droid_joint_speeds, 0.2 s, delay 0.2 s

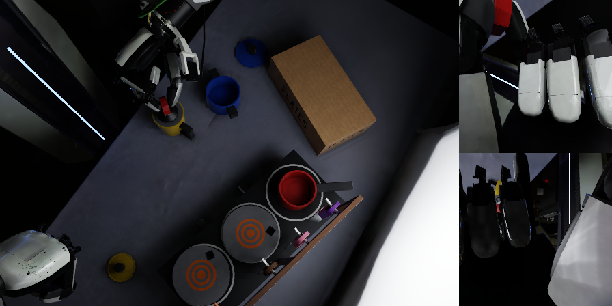R joints 27 -34 56 27 -96 -141, 320 -284 202, -43 -31 -85, -1 -94 35, 90, tips 39 129 71, 43 10 79, 22 74 7, 36 73 -8, 46 74 -26. L joints 60 -38 37 74 -55 102, 252 98 120, 29 -18 -94, -54 -84 0, 12, tips 47 -88 63, 46 -48 67, 24 -71 8, 36 -69 -6, 50 -67 -21. Camera 542 -80 833, -16 23 -96, 82 58 0

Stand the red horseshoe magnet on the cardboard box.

[0.00, 0.00, 0.00, 0.00, 0.00, 0.00, 0.00, 0.000, 0.000, 0.000, 0.000, 0.000, 0.000, 0.000, 0.000, 0.000, 0.000, 0.000, 0.000, 0.000, 0.000, 0.000, -0.26, 0.28, -0.12, 0.21, -0.09, -0.35, 1.00, 0.000, 0.000, 0.000, 0.000, 0.000, 0.000, 0.000, 0.000, 0.000, 0.000, 0.000, 0.000, 0.000, 0.000, 0.000]
